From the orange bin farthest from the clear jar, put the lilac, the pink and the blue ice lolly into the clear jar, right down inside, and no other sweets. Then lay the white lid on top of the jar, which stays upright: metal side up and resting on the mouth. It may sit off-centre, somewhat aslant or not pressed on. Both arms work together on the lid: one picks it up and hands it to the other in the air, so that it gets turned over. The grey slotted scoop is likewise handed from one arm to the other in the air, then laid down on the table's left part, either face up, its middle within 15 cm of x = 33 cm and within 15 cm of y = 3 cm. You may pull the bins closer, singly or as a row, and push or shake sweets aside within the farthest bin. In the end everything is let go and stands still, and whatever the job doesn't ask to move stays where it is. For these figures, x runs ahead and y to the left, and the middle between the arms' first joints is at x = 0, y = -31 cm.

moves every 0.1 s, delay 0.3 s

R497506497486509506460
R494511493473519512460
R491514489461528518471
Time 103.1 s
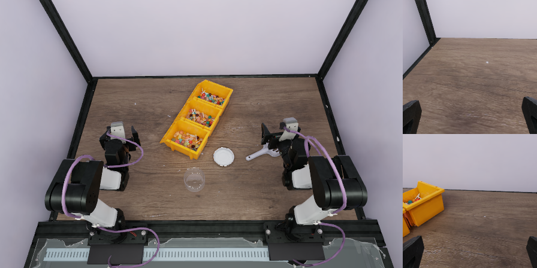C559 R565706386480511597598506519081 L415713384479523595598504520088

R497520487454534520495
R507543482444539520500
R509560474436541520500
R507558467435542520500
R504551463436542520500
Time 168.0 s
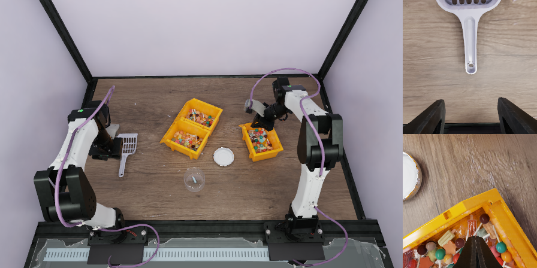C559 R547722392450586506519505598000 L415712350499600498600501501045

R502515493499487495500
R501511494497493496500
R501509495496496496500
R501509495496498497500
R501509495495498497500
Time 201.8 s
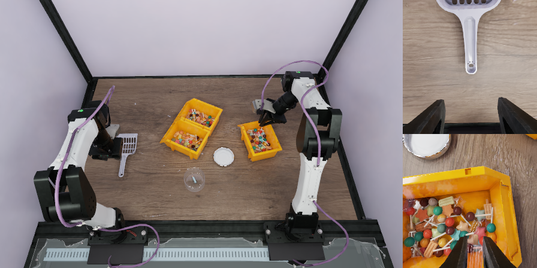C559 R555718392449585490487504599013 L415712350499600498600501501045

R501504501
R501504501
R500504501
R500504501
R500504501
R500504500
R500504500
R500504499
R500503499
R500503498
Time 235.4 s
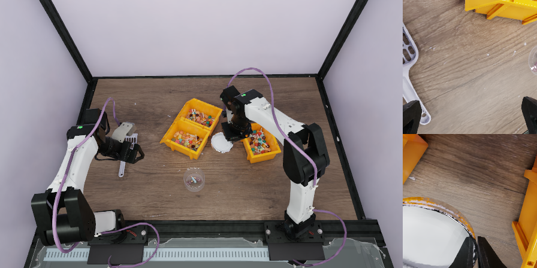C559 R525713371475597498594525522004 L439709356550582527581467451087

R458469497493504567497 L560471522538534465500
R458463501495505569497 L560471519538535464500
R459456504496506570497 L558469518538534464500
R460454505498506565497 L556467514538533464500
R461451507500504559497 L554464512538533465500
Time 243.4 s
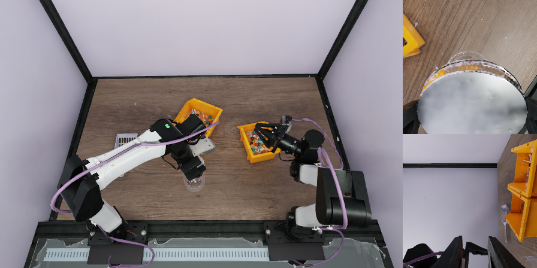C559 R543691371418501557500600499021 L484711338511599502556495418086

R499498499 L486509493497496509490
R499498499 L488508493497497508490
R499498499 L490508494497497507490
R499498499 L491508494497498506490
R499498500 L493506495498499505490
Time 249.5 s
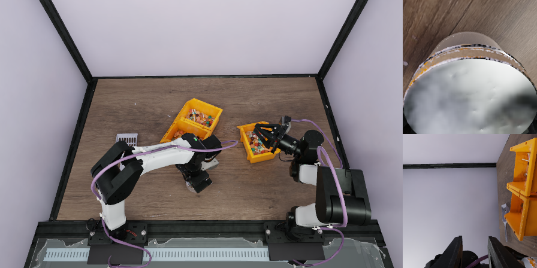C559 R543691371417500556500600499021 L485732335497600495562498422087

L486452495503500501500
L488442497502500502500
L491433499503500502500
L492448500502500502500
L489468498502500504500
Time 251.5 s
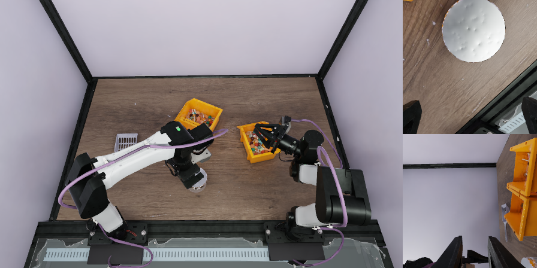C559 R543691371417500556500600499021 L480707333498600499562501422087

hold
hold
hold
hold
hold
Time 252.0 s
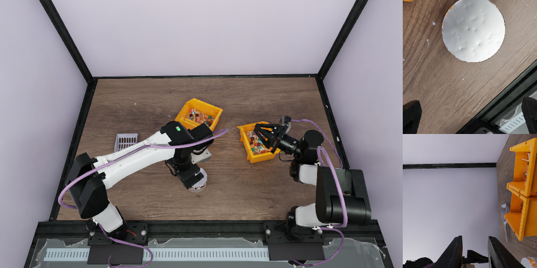C559 R543691371417500556500600499021 L480707333498600499562501421087

hold
hold
hold
hold
hold
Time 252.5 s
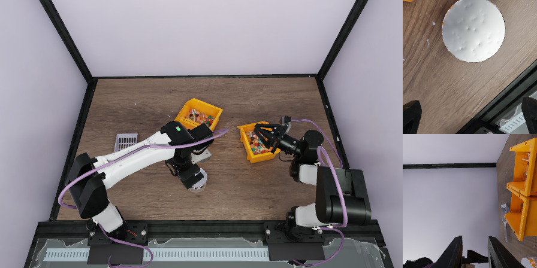C559 R543691371417500556500600499021 L480707333498600499562501421087

done
